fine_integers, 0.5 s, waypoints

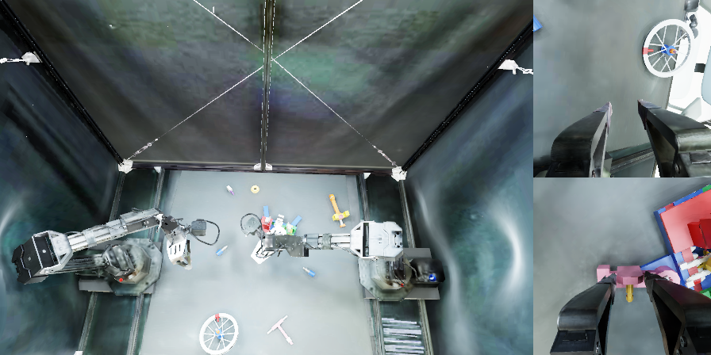R 82 -13 45, 18 21 -96, 76 -65 0, 25. L -4 241 151, -48 -37 -79, -79 -21 58, 26. Camera -202 5 1269, 43 -2 -90, 2 -100 3
8207,-1288,4479,-27270,-12622,-3809,2497,-444,24121,15075,20380,-14502,-2458,2600

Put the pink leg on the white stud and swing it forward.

6868,-2583,4635,-24135,-17152,-3401,0,-444,24121,15063,20390,-14489,-2460,2600
